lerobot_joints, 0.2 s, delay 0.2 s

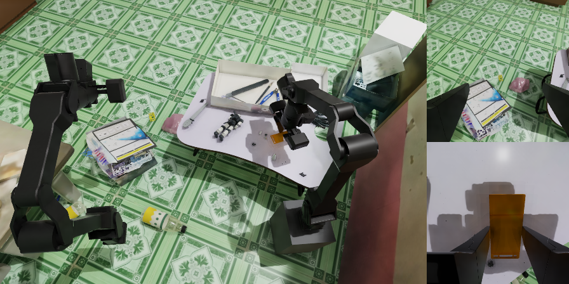R joints 7 99 65 -57 0 83, 295 -273 56, -1 0 -100, -97 -24 1, 34. L joints 0 70 73 -43 1 0, 357 306 289, 77 -3 -64, -3 -100 1, 86. Camera -177 6 873, 49 -3 -87, -7 -100 -1
{"right_j1.pos": 7.0, "right_j2.pos": 99.1, "right_j3.pos": 65.3, "right_j4.pos": -56.6, "right_j5.pos": -0.1, "right_j6.pos": 83.1, "right_grip.pos": 39, "left_j1.pos": -0.2, "left_j2.pos": 70.2, "left_j3.pos": 73.3, "left_j4.pos": -42.9, "left_j5.pos": 1.3, "left_j6.pos": 0.5, "left_grip.pos": 100}

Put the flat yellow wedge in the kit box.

{"right_j1.pos": 7.0, "right_j2.pos": 97.8, "right_j3.pos": 67.5, "right_j4.pos": -59.6, "right_j5.pos": -0.1, "right_j6.pos": 83.2, "right_grip.pos": 35, "left_j1.pos": -0.2, "left_j2.pos": 70.2, "left_j3.pos": 73.3, "left_j4.pos": -42.9, "left_j5.pos": 1.3, "left_j6.pos": 0.5, "left_grip.pos": 100}
